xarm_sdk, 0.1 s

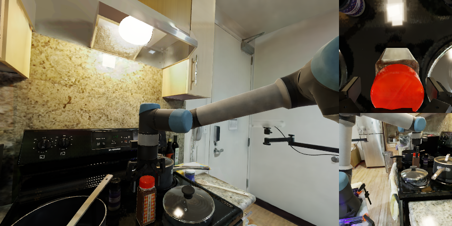R 513 357 176, 0 0 -100, -7 -100 0, 85. Camera 69 591 441, 81 -59 1, -59 -80 4
arm.set_servo_cartesian([512.9, 356.8, 175.8, -179.9, -0.1, -4.0])
arm.set_gripper_position(849)

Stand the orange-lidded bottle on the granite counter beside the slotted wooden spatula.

arm.set_servo_cartesian([511.1, 355.8, 161.6, -180.0, 0.1, -3.9])
